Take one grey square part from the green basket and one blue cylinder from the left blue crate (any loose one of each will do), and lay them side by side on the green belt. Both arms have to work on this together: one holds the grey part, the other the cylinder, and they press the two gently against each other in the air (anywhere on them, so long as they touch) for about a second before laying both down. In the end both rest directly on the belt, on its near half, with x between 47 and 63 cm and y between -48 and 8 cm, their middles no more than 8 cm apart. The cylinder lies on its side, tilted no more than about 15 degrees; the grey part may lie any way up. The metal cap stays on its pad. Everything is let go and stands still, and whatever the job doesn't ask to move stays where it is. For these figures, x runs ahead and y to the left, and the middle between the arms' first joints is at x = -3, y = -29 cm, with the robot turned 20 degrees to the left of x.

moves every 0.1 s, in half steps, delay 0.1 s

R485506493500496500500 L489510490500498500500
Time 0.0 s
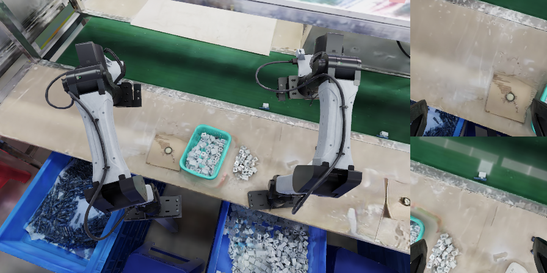C561 R571648375494589545600502508098 L435646368497588548600502504098

R468514488498490499500 L476520482500494500500
R448522479498484499500 L462532469502490501500
R433522474503480499500 L454530460506490500500
R435520473503482499500 L458528459506492500500
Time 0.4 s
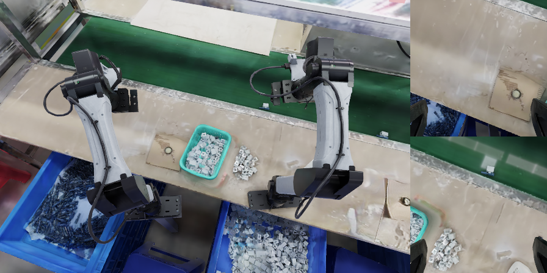C561 R565652373491591541599503515098 L430652365494589545600502509098

R436522471503484499487 L462532462509494499500
R435526473503482499487 L464538463509494499500
R431530472501482498494 L462542461507494498500
R433532472501482498488 L464542461507496498491
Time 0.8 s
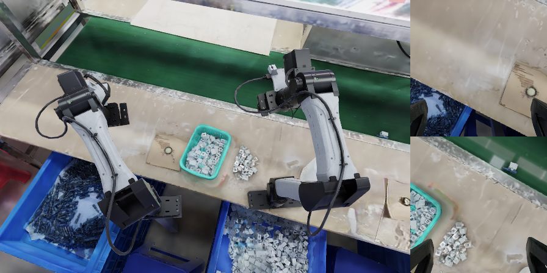C561 R553657368486591539596502529086 L421660357490589544598502518098

R433536472500482500488 L464544463507496498491
R435536473500482500494 L465546464508496501500
R435536473501480498487 L467546466508496501491
R435538473501480498487 L467548466508498501492
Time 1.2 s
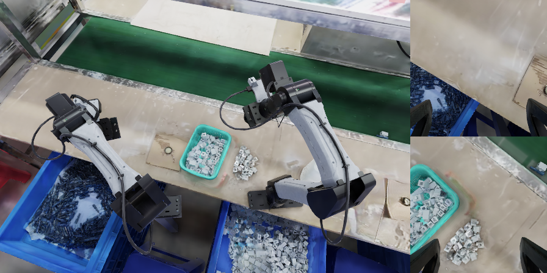C561 R541664363481592535591502542071 L413670349488589543597501525087

R437540473501480498494 L466548468508498501500
R437542473501480498487 L468550469508498501490
R437542473501478498487 L470550469508496501490
R439546474499478497494 L470550469508496501495
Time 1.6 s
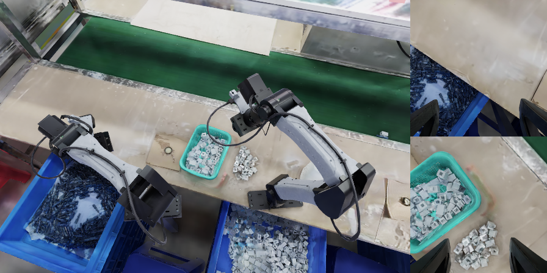C561 R529672358477592531583501556052 L406681342486590542595500532074

R441550475499476497491 L470552469508496501489
R441556475497476495491 L470554469508496501489
R441558475497474495500 L469558471508496501495
R443560475497474495500 L471562472506496500490
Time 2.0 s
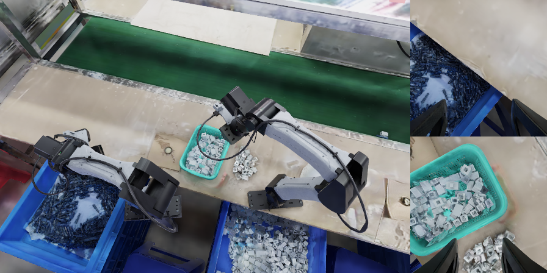C561 R519680354474593527574501568041 L400691335482589542593501538061

R445560476497472495500 L471564472507496498490
R447560475497470495500 L473564472507494498495
R455554477497472495500 L473566472507494498490
R461550477497474495500 L475566473507494498490
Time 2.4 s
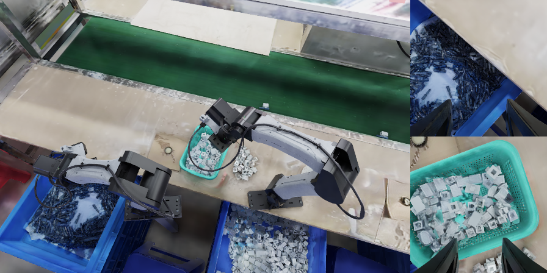C561 R510690351472593522564501577041 L394703329479589541590501543049

R464544480499474496500 L475566473507494498500
R470538482499476497500 L476568476507492498493
R476532484499480497500 L478568476507492498493
R478528484498482499500 L481570475507492498500
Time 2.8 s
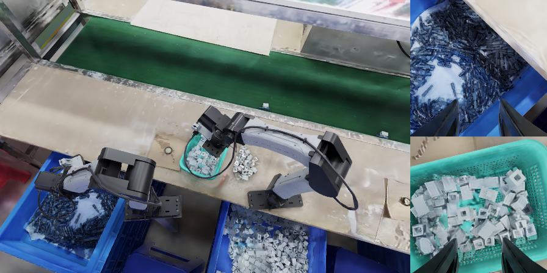C561 R505696349472594520555499583041 L388715323477588540587501549037

R480522485498484499500 L481570475507492498494
R483518486496486499500 L482572477508492496494
R483516486496488501500 L482572477508490496500
R485512487497490501500 L484572478508490496500
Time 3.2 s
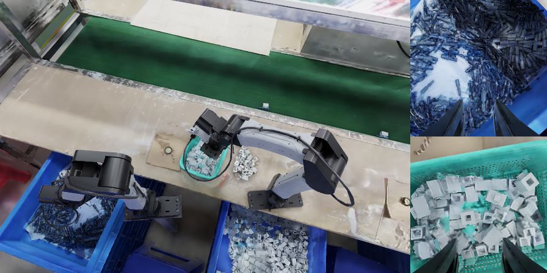C561 R503699348473594518551498586041 L384728317474588539584501554030

R487508487497492501500 L486572479507490498500
R491506489497492501500 L485574481507490498500
R490504491497494501500 L489576482508488496500
R490504491497494501500 L491576482508488496500
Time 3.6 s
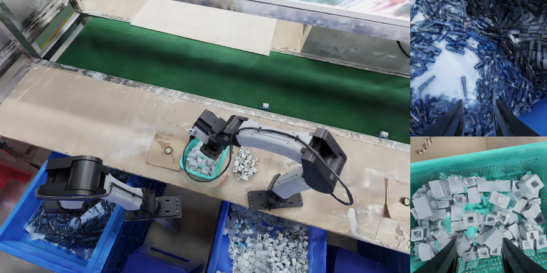C561 R503700348473595518550498587041 L380741313471588537580501560030

R490504491497494501500 L492568485508488496500
R492504493497494501500 L491560489508488496500
R496502494 L486550491507488498500
R497502497 L480542491506490500500
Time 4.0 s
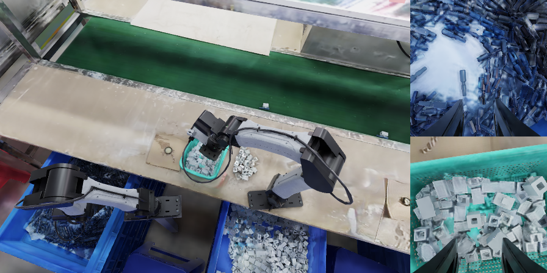C561 R502700347472595516548499588041 L380754310472589536577498564030

L475532492506490502500
L475522492505492504500
L478518495505494504500
L478516495505494504500
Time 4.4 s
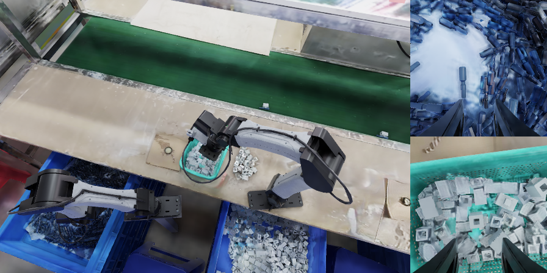C561 R501700347472595516547499588041 L379760309472589536575497566030

L478514495505496504500
L480512496505496504500
L478512495504496506500
L480512498504498506500
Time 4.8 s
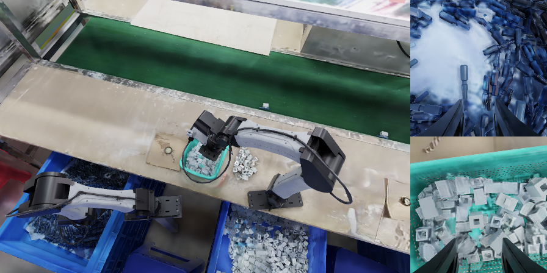C561 R501700347472595516547499588041 L379763308471589536575497567030

L482508498505498504500
L481502500505498504500
L481498500504498506500
L483496501504498506500
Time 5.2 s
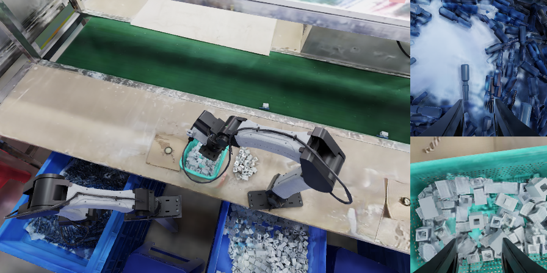C561 R501701347472595516547499588041 L379765307471589535574497567030

L485498501505498504500
L487498502505498504500
L487498502
L491496501
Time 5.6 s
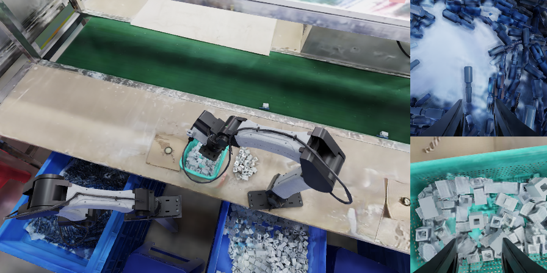C561 R501701347472595516547499588041 L377765307470588536574498567030

L495498503
hold
hold
hold
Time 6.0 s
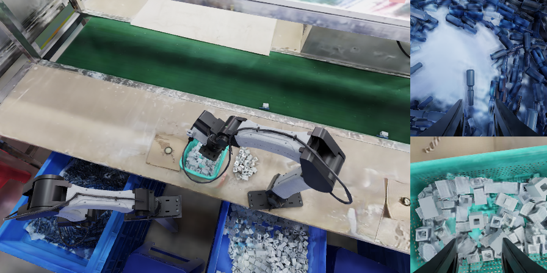C561 R501701347472595516547499588041 L377765307469588537574498568030

hold
R493510502500496500500 L495510496
R486520506500492500500 L492522491
R486530504500488500500 L493528489
R489532501498486499500 L495528490
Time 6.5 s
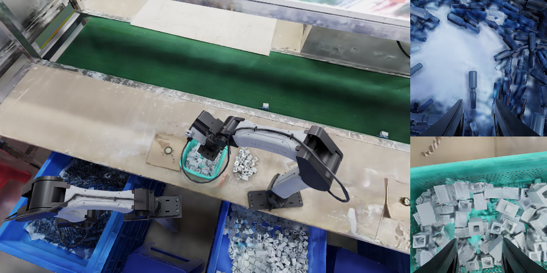C561 R500703348471594516545499589041 L375767307469587537573497568030

R496520499498488499500 L496518494
R496518499498488499500 L497516497
R497516503499490502500 L497514497
R499518504500490500500 L499518497498502499500
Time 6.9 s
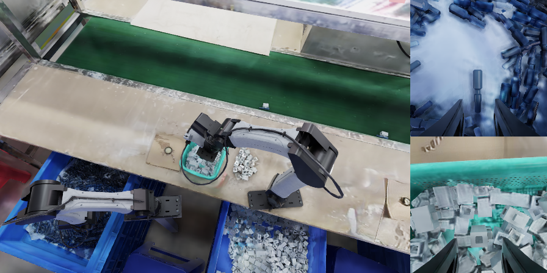C561 R498707348470594514540499592041 L375770306469587537573497569030

R502512501498492499500 L501512496
R502512501 L501512498
R499512502 L501512498
R501516503 L503516497
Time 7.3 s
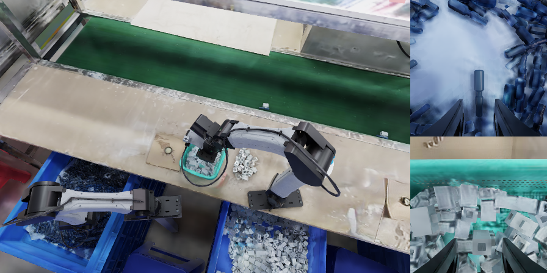C561 R498709347470594513536499593041 L374773306469588537573497569030

R503514503 L503514497
R503508503 L503508497
R503502503 L501504498
hold
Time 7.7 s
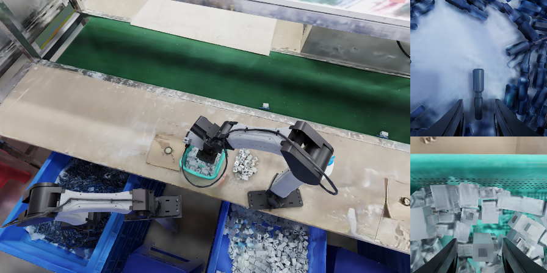C561 R498711347470595512535499594041 L375775306469588537573496569030

hold
hold
hold
hold
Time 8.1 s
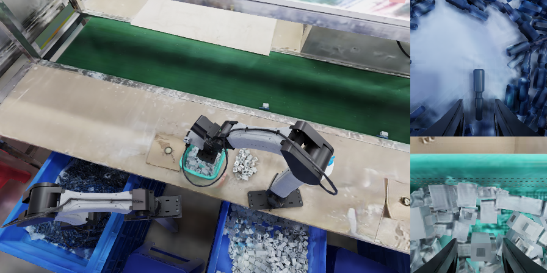C561 R498711347470594512535500594041 L374775306469588537573496568030

hold
hold
R500500500500502500460 L501500498499500502470
R500500500500502500460 L501500498499500502470
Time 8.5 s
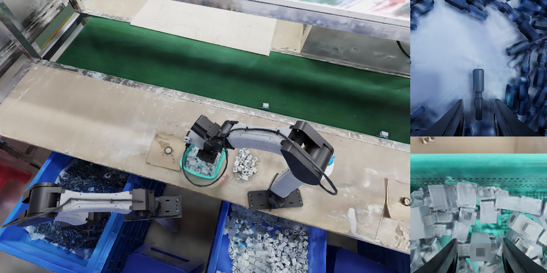C561 R498711348469594512535500594031 L374775306469588537573497568019

R500500500500502500480 L503500497500500500492
R500500500500502500480 L507502498501500498494
R500500500500500500480 L506500500501500498494
L506500502501500498494
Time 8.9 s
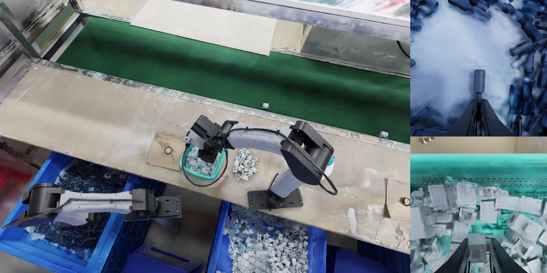C561 R498711348469594512535500594020 L374775305468587537573498568007

R500490500503500503490 L506492502
R500482500504500506490 L506482502500500500494
R497458501508500513490 L502460501498500506494
R495434503514500521490 L496436501498500512494
R498416514515498524490 L484396503500506515494
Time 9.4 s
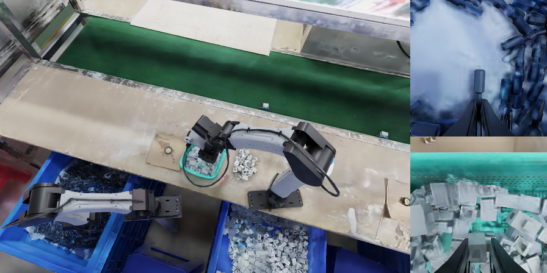C561 R498709347467594513535499594020 L377773306469588537573497568007

R503412524512498523490 L479370506501512515494
R508428534508496520490 L480368510503520516494
R501432542510492522490 L482380517505524516494
R496432545511488525490 L489394520508526515494
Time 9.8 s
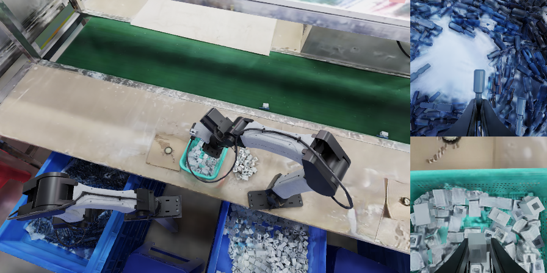C561 R501700351459590518538499593020 L377756307470587539577498564007

R495434547512486523490 L498400527508528515494
R492436550512486523490 L498400531510530516494
R494438553512486523490 L498398533509530518494
R494444553512486523490 L498400539511532518494
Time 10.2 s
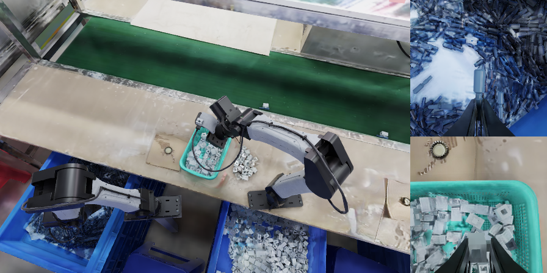C561 R503695359452586519537500593020 L380742310476585546584495553007

R495452553510486520490 L494398544510532520494
R495458553510484520490 L494398546510532520494
R495460553511486518490 L499400554510534520494
R495460555511486518490 L502404558512534521494
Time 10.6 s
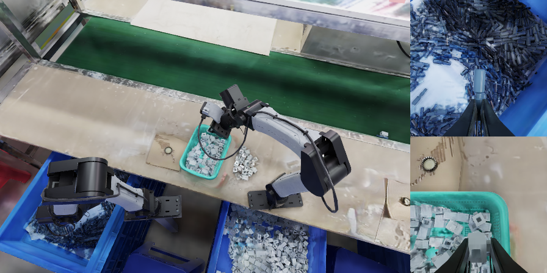C561 R506691368445581520535500594020 L384730315481583553591494541007

R495458555511486518490 L508408561513534519494
R496460558509486518490 L511412562513532519494
R496462558511486518490 L517414566513532517494
R496464558511486518490 L520416567512530514494
